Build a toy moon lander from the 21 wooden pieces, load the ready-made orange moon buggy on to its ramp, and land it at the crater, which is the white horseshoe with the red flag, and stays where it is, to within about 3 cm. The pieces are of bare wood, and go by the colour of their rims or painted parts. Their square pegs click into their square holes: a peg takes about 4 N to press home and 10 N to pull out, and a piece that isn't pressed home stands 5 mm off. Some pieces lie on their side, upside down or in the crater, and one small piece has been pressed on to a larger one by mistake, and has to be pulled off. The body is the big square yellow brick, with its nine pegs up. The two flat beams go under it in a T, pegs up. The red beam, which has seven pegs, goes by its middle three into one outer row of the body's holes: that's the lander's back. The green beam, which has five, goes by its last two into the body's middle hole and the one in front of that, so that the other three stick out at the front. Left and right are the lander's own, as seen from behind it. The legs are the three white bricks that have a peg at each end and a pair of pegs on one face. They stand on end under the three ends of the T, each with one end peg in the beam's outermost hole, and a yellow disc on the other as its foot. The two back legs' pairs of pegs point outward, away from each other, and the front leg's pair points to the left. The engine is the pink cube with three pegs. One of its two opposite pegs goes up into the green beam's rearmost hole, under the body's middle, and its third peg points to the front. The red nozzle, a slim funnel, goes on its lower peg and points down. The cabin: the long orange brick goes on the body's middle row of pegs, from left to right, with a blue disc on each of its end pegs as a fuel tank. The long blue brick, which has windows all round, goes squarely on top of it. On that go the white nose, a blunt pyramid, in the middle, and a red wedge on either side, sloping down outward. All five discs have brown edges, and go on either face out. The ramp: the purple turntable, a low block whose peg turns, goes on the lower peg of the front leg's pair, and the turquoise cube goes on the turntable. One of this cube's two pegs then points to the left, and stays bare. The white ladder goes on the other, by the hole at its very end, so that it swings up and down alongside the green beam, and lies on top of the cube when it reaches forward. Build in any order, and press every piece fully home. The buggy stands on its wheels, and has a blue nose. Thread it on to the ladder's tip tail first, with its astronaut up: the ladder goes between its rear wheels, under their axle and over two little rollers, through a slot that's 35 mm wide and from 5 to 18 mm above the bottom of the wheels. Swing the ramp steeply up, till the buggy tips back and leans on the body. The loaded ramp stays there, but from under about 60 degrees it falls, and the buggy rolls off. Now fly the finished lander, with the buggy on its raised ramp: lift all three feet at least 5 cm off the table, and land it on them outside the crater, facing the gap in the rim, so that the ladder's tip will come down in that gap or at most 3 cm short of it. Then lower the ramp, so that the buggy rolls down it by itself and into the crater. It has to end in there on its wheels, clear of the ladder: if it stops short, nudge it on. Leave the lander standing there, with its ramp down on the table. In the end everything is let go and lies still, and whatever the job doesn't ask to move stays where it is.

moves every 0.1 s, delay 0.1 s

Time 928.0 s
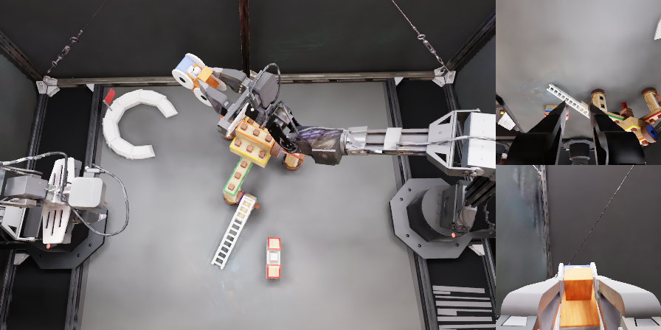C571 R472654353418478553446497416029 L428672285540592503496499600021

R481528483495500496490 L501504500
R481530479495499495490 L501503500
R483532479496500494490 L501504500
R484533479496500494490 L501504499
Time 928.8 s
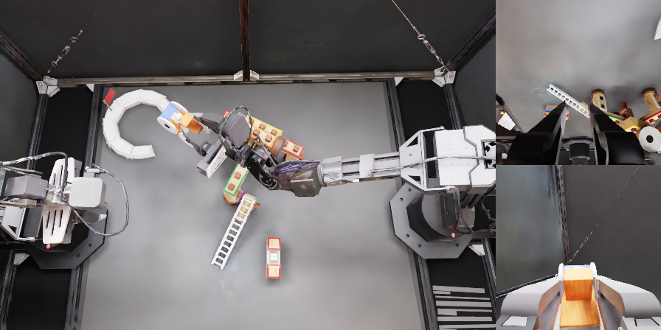C571 R461671335415493553447495415029 L428672285540592503496499600021

R489535475496499493490 L501504500
R490536475496499493490 L501504500
R490536472497499493490 L501504500
R492535474497499493490 L501502500
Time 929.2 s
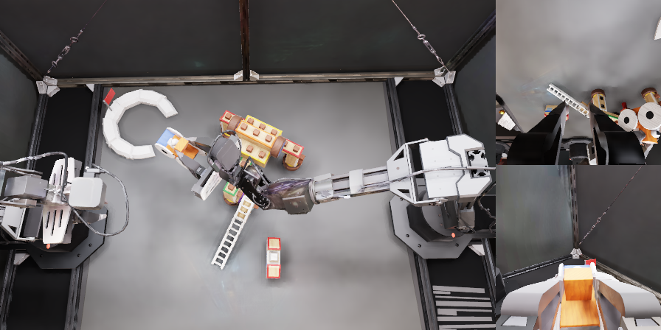C571 R458682324414502551449495414029 L428672285540592503496499600021

R493536474497499493490 L501503499
R494534472497499493490 L501505500
R495535473497499492490 L501504500
R496536472497498492490 L501504500
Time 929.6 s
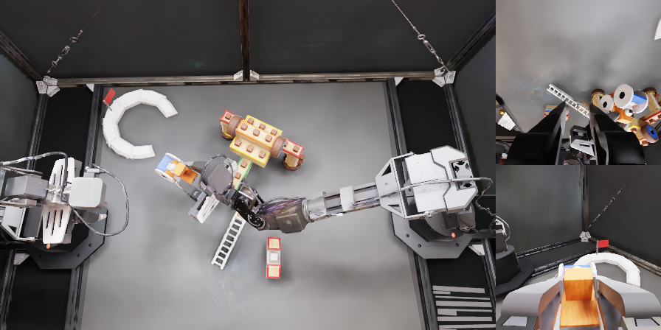C571 R456692313413511549451496413029 L428672285540592503496499600021

R497535472498498493490 L501503499
R499534475498499493490 L501503499
R499529478498499494490 L501502500
R501525483499499494490
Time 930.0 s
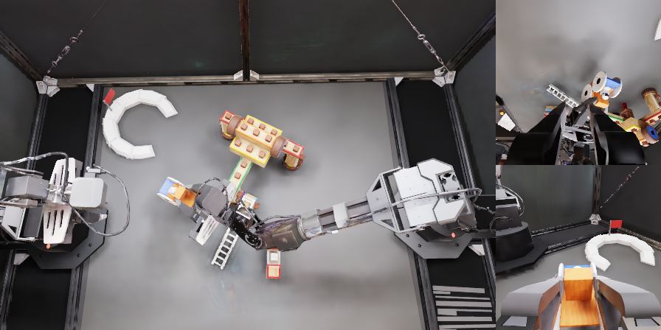C571 R455702302413519546453498412029 L428673285540592503496499600021

R500522491499500496490 L501502500
R501522496500500497490 L500502500
R501522499 L501502500
R501519500
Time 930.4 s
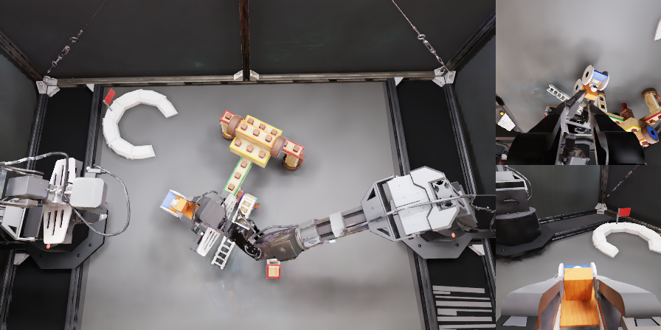C571 R455708297413523544454499411029 L428673285540592503496499600021

R501516501 L500502500
R501514501500501499490 L500502500
R501514500 L500502499
R501514500 L500502500
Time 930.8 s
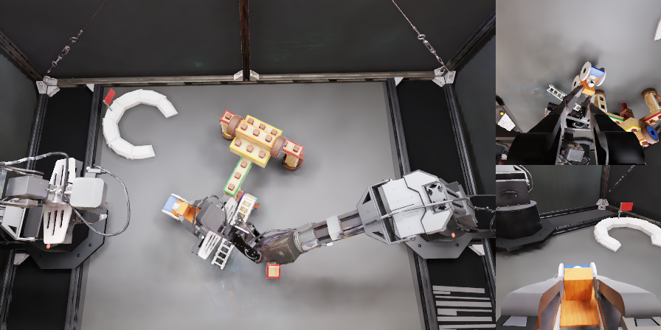C571 R455712296414524544454499411029 L428673285540592503496499600021

R501514501500501499490 L500503500
R501510503 L500502500
R500505504
R501505506 L500502499
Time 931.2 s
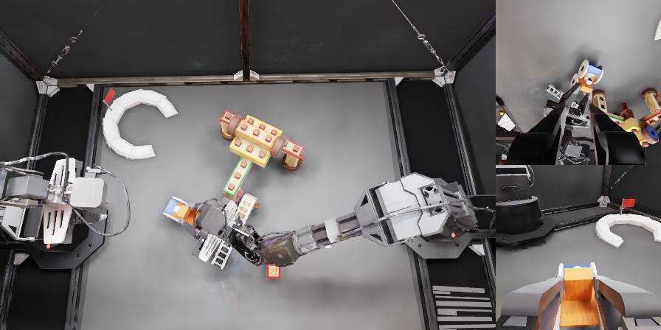C571 R455714295414525544455499411029 L428673285540592503496499600021

R501506505 L500503499
R501506505 L500502500
R501507506
R501505505 L500502500
R501506504 L501502500
R500505504 L500502500
R501504506 L500502500
R500503504 L501502500
R501503505 L501502499
R500502503 L500502499
R500503505
R500503505 L500502500
R501504505 L501502500
R501504505 L500503500
R500503505 L500502500
R501503505
R501503504 L500502499
R501506504
R502509506500503499490
R502509506500504500490 L501502500
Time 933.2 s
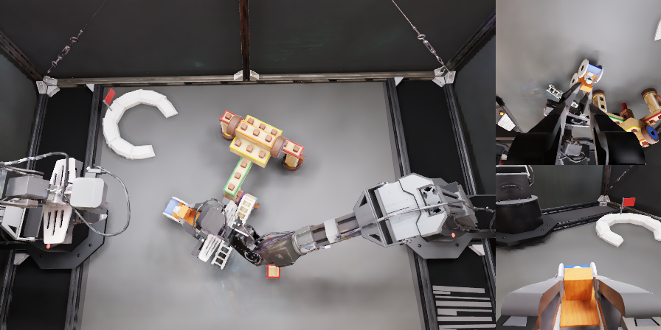C571 R455715295414525544454499411029 L428673285540592503496499600021

R502511503500503500490
R501510502501503500490
R500509501
R501508501
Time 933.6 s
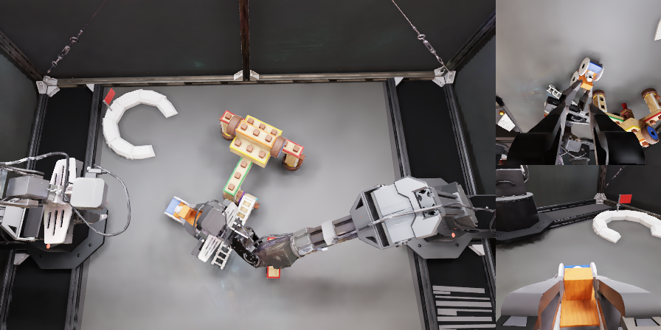C571 R456717295415525547452499412029 L428673285539592503496499600021

R501505503
R501505504
R501506502
R501506503
R501506503
R501504502
R502507502
R502506502
R501505503
R502506503
R502506503
R501505503
R501505502
R501505502 L509502512504497497532
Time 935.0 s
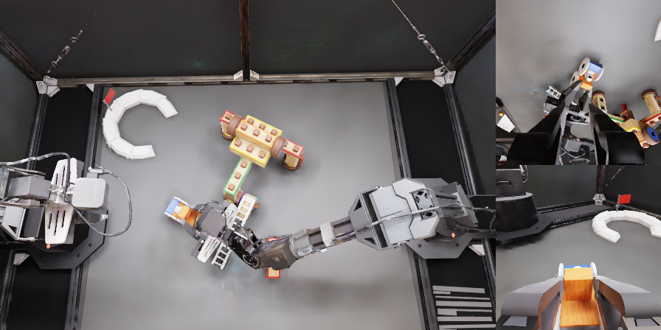C571 R456717295415524547451499413029 L428673285539592503496499600021

R501507501 L519504523507493494532
R501507503 L518504522506494494520
R501506503500500499520 L518502526507493493500
R502506503500501498520 L521499531509493491500
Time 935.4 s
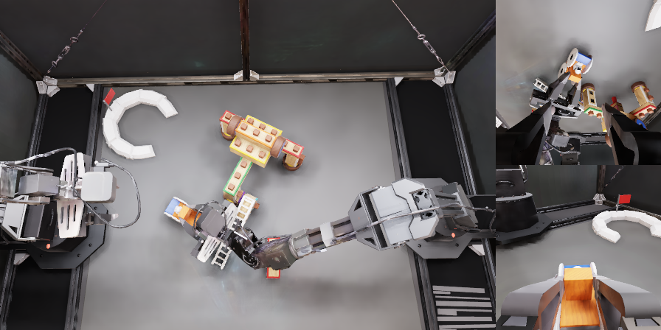C571 R455717295415524547451499413030 L433674291544589511490493599052

R502507503500501498517 L519499528509494491500
R501505503 L519498531510494491500
R502505503 L521496534511494490500
R501505502 L517497532510494492500
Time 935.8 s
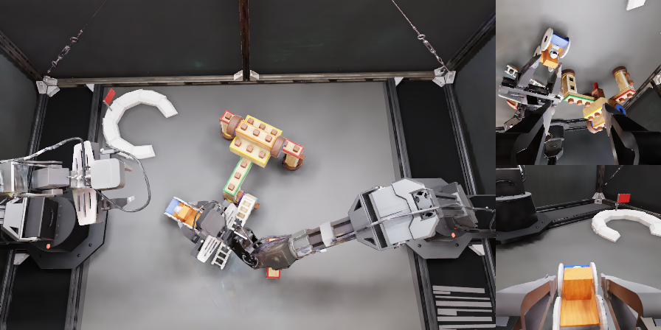C571 R456717295416525548451499413048 L440674301552582524483483597053

R509500500 L516495533510495491500
R516494496501501500500 L517493536512496490500
R516491495 L514494530511497492500
R520486489499499501500 L513493532512497492500
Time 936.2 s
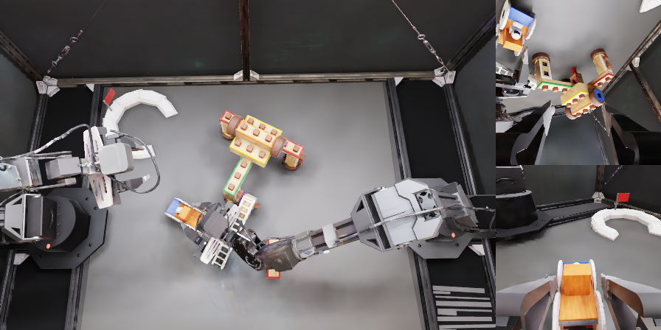C571 R458717294416525548451500413048 L446672312559572536475474593053

R524484485498498501500 L516491534514498490500
R519486489 L511493528511498492500
R513482485496494501500 L511491528512500492500
R509477482493490501500 L513490531515502491500
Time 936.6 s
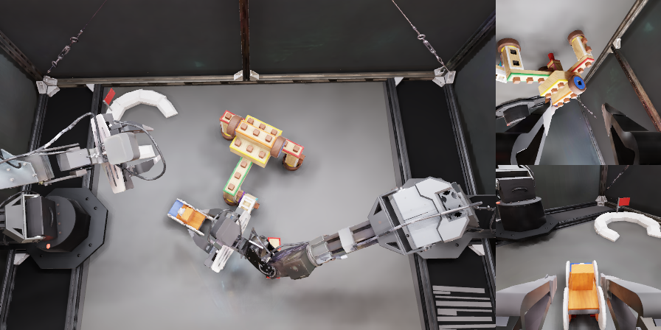C571 R464712288414525544454498411048 L451670321564561547470463588053

R506469482491487502500 L514490534518503491500
R505467483491485501500 L514491531518505492500
R506467481491484500500 L514497524516508494500
R509468484491484499500 L513502519514510495500
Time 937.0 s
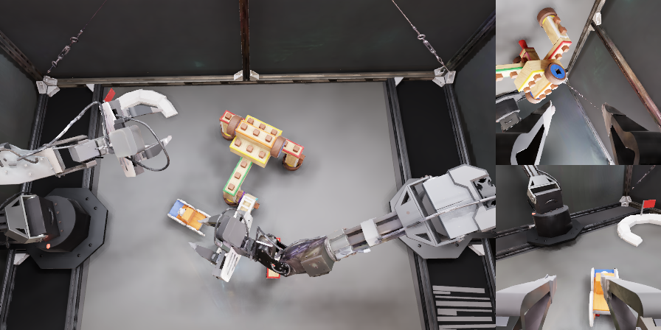C571 R465702280408526529467488406048 L455668330571546554470451582053

R507478492494489499500 L508503513510508497500
R512481493495489498500 L507510508507509499500
R515479491495488497500 L508519505506511500500
R515481493496489497500 L506518504505510501500
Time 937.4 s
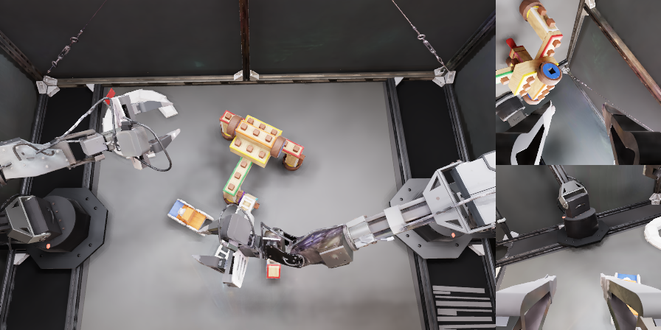C571 R467690271405529507487479403048 L460671335579536550478441577053

R519483493496489496500 L503523501502511502500
R524482493496488495500 L503529496500513503500
R523484496497489495500 L502528496499511503500
R528486497498489493500 L500529492497511503500
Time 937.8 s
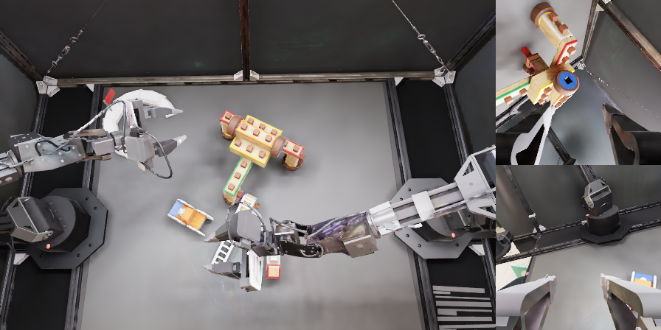C571 R474681265406532490502474403048 L462681334584538539492438578053

R532490497500489492500 L497530490495511503500
R532491499499490492500 L496529490495511502500
R535494500500491491500 L494526488493510501500
R538498504501492490500 L493525485493510501500
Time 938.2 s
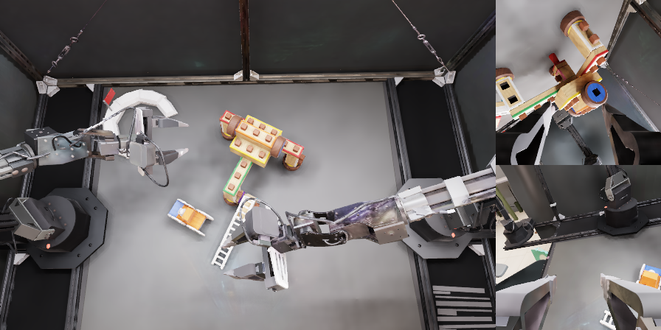C571 R485674261411538476514472405048 L463692331587544523506444582053

R540500504502492489500 L492523484493510501500
R540503509503493489500 L490520484492509501500
R541506510503494488500 L489519482491509500500
R541507511503496488500 L490516483490508500500
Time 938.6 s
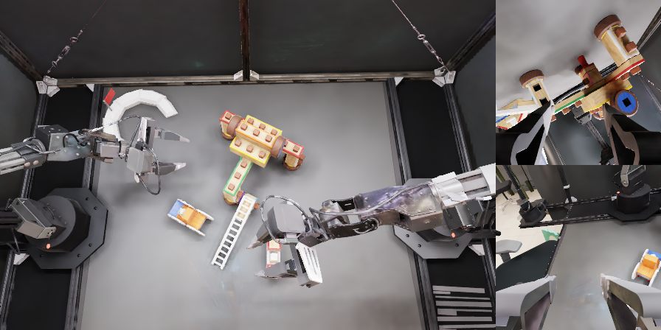C571 R499671261418547467523473406048 L461701324588547507518452586053

R541510513504497487500 L489515480489508499500
R541512514504498487500 L488512480489508499500
R540512516504498487500 L488510481490507499500
R540515517505500487500 L488507481489506498500
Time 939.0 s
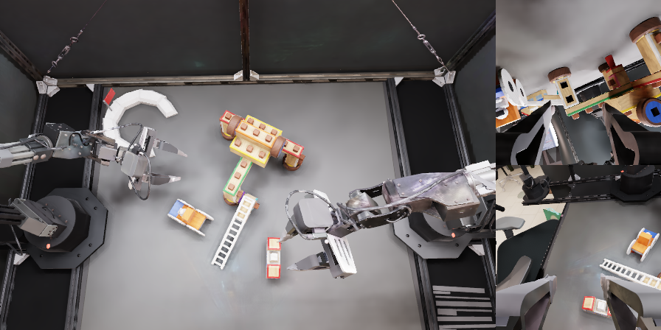C571 R514670264426558465526476406048 L457707317588547491528464589053

R540516519505501487500 L487506480489506498500
R539515518505501487500 L487505480488506498500
R539516520505502486500 L487502480488506498500
R539517520505503486500 L486500480488505498500
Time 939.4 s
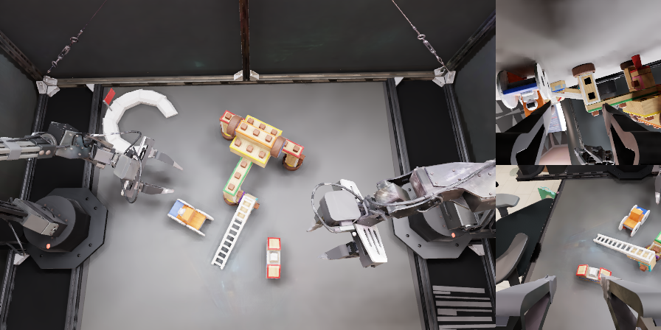C571 R528671269434568468525480405048 L454710310587543477536476590053

R539518522506504486500 L487499481488505498500
R538518522506505487500 L487497482488504497500
R538518522506505487500 L488495481488504497500
R537517522505506487500 L488494481487504497500
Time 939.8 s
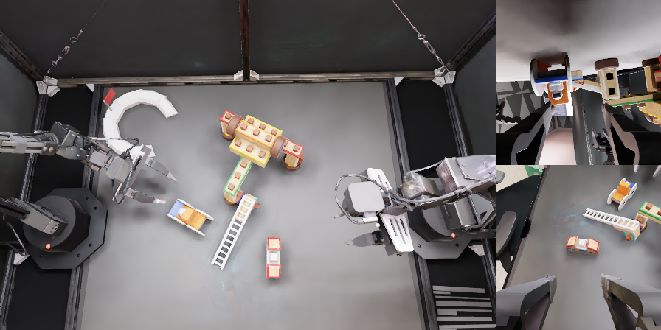C571 R542672276441577476520485403048 L450711303586536464542489590053

R537517522506506487500 L495496482490503497500
R537519522505507486500 L501497483493502497500
R534517520505507487500 L506498485495502497500
R524515516503506489500 L505498487497502498500
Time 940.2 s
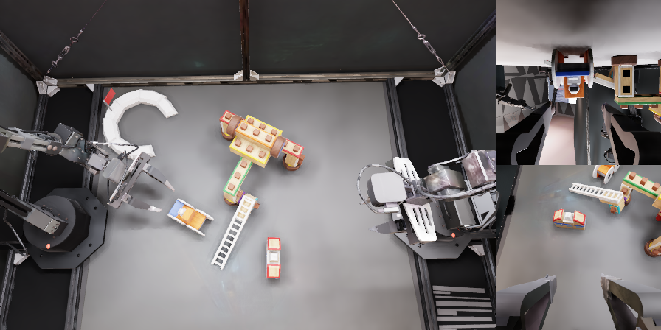C571 R556674284447584484514490401048 L449710298585529457545499589053

R520515513503506490500 L503497492
R518514512503506491500 L501497497
R516513510502505492500 L500497498
R514513509502504492500 L499497498
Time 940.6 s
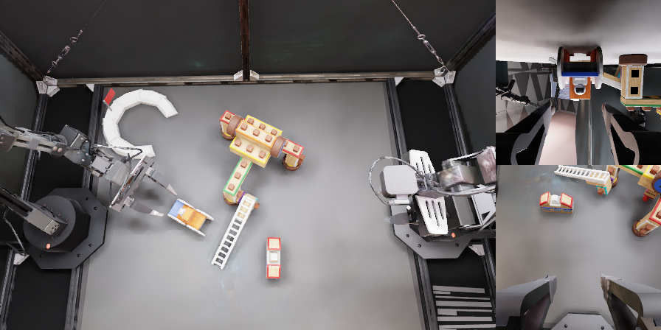C571 R562675288451587490508493401048 L450710296585527455547501588053

R510512508501504492500 L499497498
R508512507501504493500 L499497499
R508512507501504493500 L499497498
R507511506501504494500 L499497498
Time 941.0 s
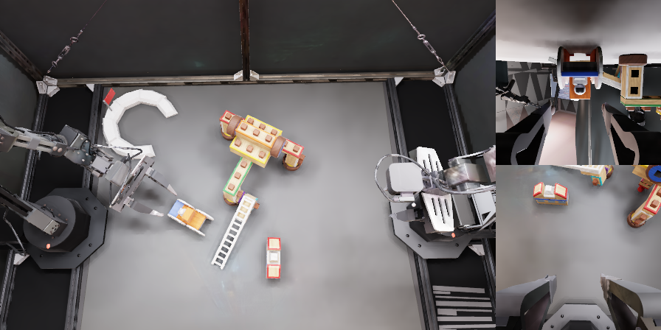C571 R567676290454589493506496400048 L450710296585527455547501588053

R508511506501504493500 L499497498
R506511505500504493500 L499498499
R503511503500503494500 L499498499
R501511503500503495500 L500497499
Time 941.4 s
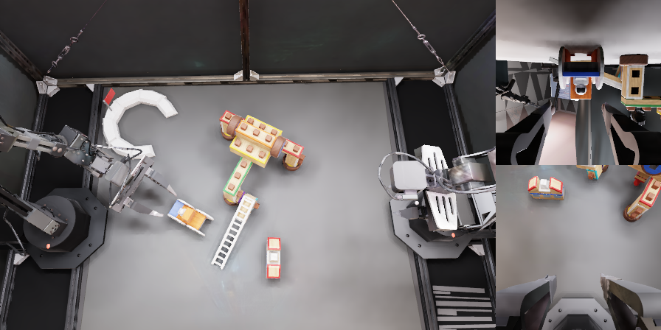C571 R569676292456590495504497400048 L450710295585527455547501588053

R500510502500502495500 L499498499
R499510501500502495500 L500497500
R499511501499502495500 L500497500
R499510501499501495500 L500497499
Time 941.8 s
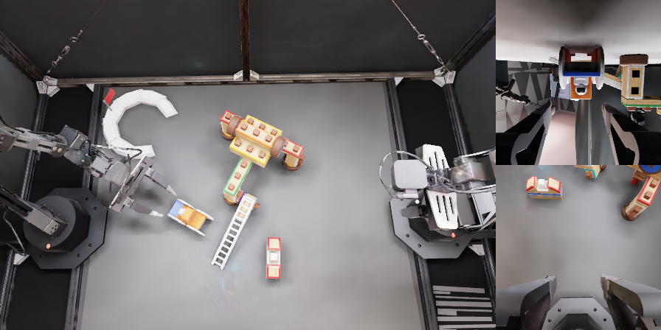C571 R570677292456590496503497400048 L450710295585527455547501588053

R500510502500501495500 L500498500
R499510501500502495500 L500497500
R499510501500501495500 L500497499
R499510501500502495500 L500498500
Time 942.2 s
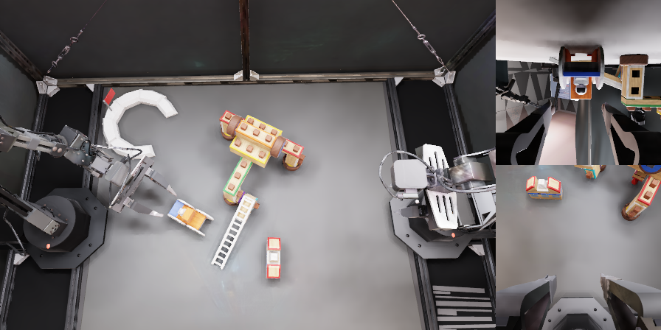C571 R570677292456590496503497400048 L450710295585527455547501588053

R500510501499501495500 L500497500
R499509500499501495500 L500497500
R499510501499501495500 L500497500
R499509501500502495500 L500497499
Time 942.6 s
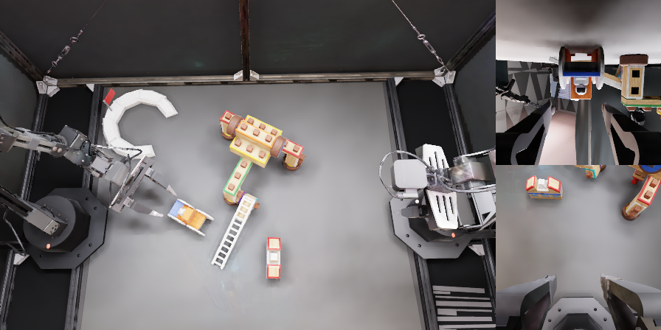C571 R570677292456590496503497400048 L450710295585527455547501588053

R499510501500502495500 L500497500
R499510501500501495500 L509499498502499498500
R499510501499501495500 L518500495503499498500
R499510500499501495500 L515501495
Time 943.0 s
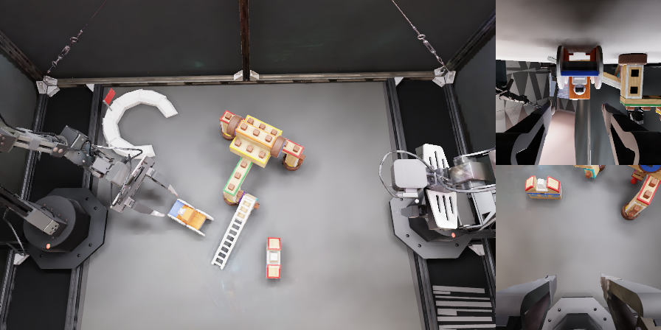C571 R570677292456590496503497400048 L452710295585527455546501589053

R499510501500501495500 L514501495
R499510501500502495500 L515501498502498498500
R499510501500501495500 L515502496
R499510501500501495500 L511500498503500498500
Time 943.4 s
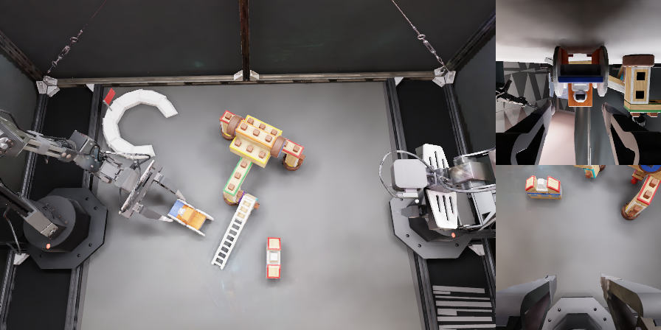C571 R570677292456590496503497400048 L456711292586527456546501589053

R499510500499501495500 L509500500
R499510501499501496500 L510499501503499499500
R499511501500501495500 L510499499
R499510501500501495500 L511499500502499498500
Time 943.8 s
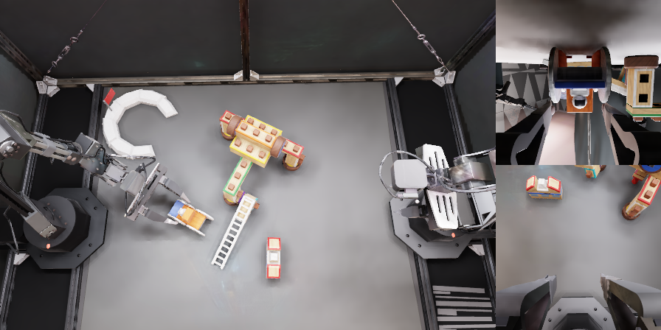C571 R570677292456590496503497400048 L459712291586527456546500589053

R499510501500501495500 L510499499502499498500
R499510501500502495500 L510499499503499498500
R498510501500501495500 L508498501503500498500
R499509501499501495500 L504498501
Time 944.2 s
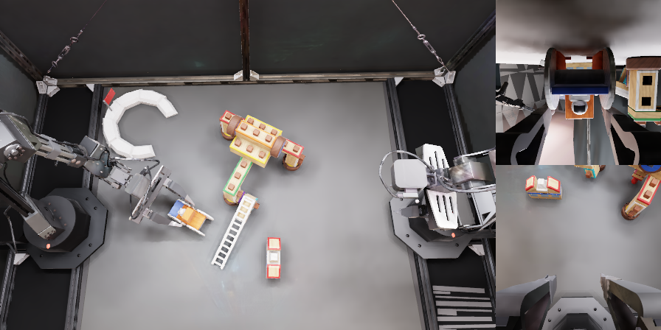C571 R570677292456590496503497400048 L461713290586527457545500589053

R499509500499501495500 L504497504502500498500
R499510501500501495500 L502497503
R499510501500501495500 L502497502
R498509501500502495500 L502497503
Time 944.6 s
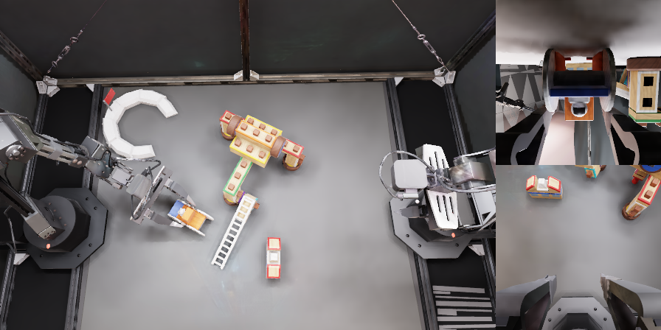C571 R570677292456590496503497400048 L462713289586527456546500589053

R499510501500501495500 L502497503
R498510501499501495500 L502497503
R498510500499501495500 L502496503
R499510500499501495500 L503496503
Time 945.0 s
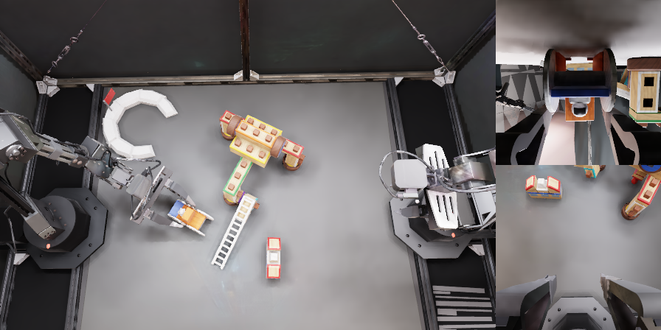C571 R570677292456590496503497400048 L462713289586527456546500589053

R499509501500502495500 L503496503
R498509501500502496500 L502496503
R498510501500501495500 L503496504
R499510500499501495500 L503496503502499498460
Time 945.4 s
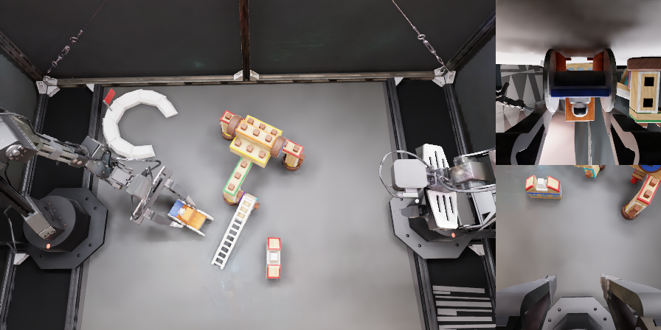C571 R570677293456590496503497400048 L462713289586527456546500589053

R498510501500501495500 L503496503502499498460
R498510501500501495500 L503496504502499498460
R499510501500501495500 L502497503502500498471
R498510501500501495500 L502497502502500498471
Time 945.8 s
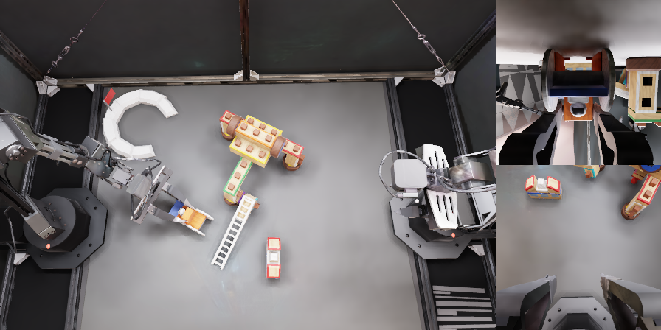C571 R570677292456590496503497400048 L462713290586527457545500589030

R498510500499501495500 L502496503502500498471
R499510500499501495500 L502496503502500498490
R499510501500501495500 L502497503
R498509501500501496500 L502497503
R498510501500501495500 L501497502
R499510501500501495500 L502496502
R499510501500501495500 L502497503503500498490
R499510501500501495500 L502497503
R499510501500501495500 L502497502
R499510500499501495500 L502496502
R499510501500501495500 L501497502
R498510501500501495500 L502497502
R499510501500501495500 L502497503
R499510500499501495500 L502497503
R499510501500501495500 L502496502
R498509501500501496500 L502497503
R499509501500501495500 L502496502
R499510500499501495500 L502497502
R499510501500501495500 L502497504
R499509501499501495500 L502497502
R499509501499501495500 L502496503
R499510501500501495500 L501497502
R499510501500502495500 L502496503
R499510501500501495500 L502497502
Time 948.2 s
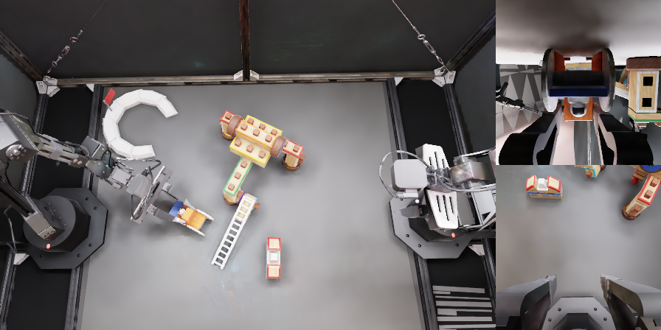C571 R570677292456590496503497400048 L462713290586527456545500589030

R498510500500501495500 L502496503
R498509500499501496500 L501497502
R491506499497506494500 L502484503502500498490
R482502499495513493500 L502471502502500497490
R477500499494516492500 L504459503503500497490
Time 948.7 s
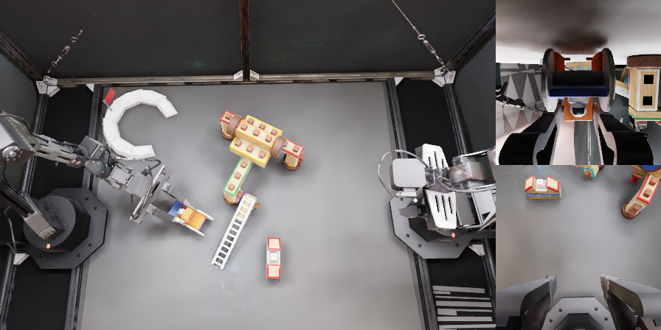C571 R569676292457590496499495400048 L462711290586527456546500589030

R475499499493517492500 L505454502504500498490
R480501500495513493500 L505463502504500499490
R478503500494515493500 L513469503508499500490
R475503499493518493500 L521470504510498502490
